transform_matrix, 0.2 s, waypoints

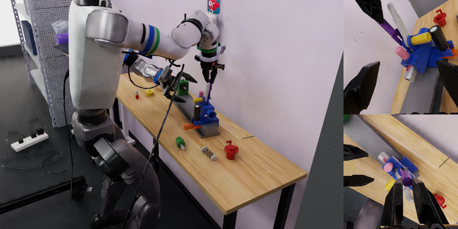R 344 -3 185, 18 18 -97, 70 -71 0, 13. L 294 59 126, 63 -75 -17, -65 -40 -64, 78. Camera -87 -875 585, 28 83 -48, 95 -32 0
right matrix: 0.689 0.700 0.185 0.344 0.677 -0.714 0.181 -0.003 0.259 0.000 -0.966 0.185; gripper: 0.013
left matrix: -0.413 -0.654 0.634 0.294 -0.517 -0.404 -0.754 0.059 0.750 -0.639 -0.171 0.126; gripper: 0.078

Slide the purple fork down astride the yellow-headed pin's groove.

right matrix: 0.691 0.699 0.184 0.345 0.675 -0.715 0.182 -0.004 0.259 -0.001 -0.966 0.178; gripper: 0.000
left matrix: -0.414 -0.654 0.633 0.294 -0.516 -0.404 -0.755 0.059 0.750 -0.639 -0.170 0.126; gripper: 0.079
